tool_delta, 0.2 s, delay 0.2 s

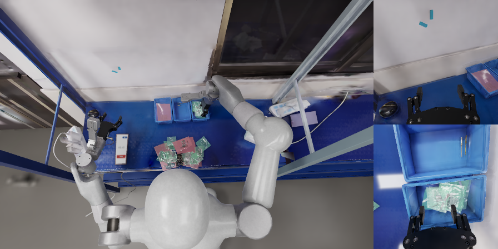R 87 1104 519, -18 98 4, -4 -5 100, 53. L -358 966 414, 20 27 94, 98 1 -21, 71. Camera 1163, 0 93 36, 100 0 0

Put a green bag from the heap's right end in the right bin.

R508475467498504519499
